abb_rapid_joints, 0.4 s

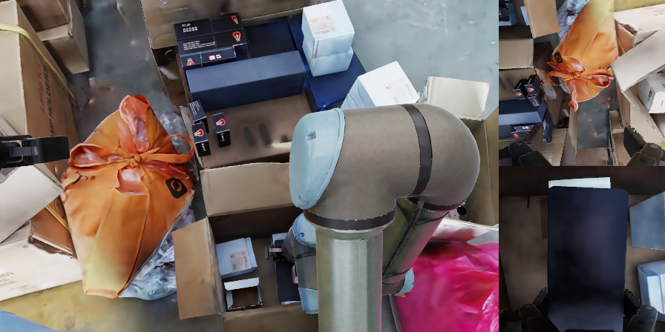R joints 91 -40 144 -196 -87 3, 331 -94 104, 2 7 -100, 3 100 7, 78. L joints 71 -127 112 -104 -82 -15, 376 300 729, 49 -1 -87, 1 100 -1, 88. Camera 119 32 1200, 41 -3 -91, -8 -100 0
T_ROB_R: MoveAbsJ [91.1,-39.6,144.2,-196.3,-86.9,3.2], vmax, fine, tool0;
T_ROB_R: g_MoveTo 78.2;
T_ROB_L: MoveAbsJ [71.5,-126.8,112.0,-104.2,-82.5,-15.4], vmax, fine, tool0;
T_ROB_L: g_MoveTo 87.6;

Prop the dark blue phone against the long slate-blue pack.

T_ROB_R: MoveAbsJ [91.4,-46.6,145.9,-191.2,-86.9,3.4], vmax, fine, tool0;
T_ROB_R: g_MoveTo 38.0;
T_ROB_L: g_MoveTo 31.3;
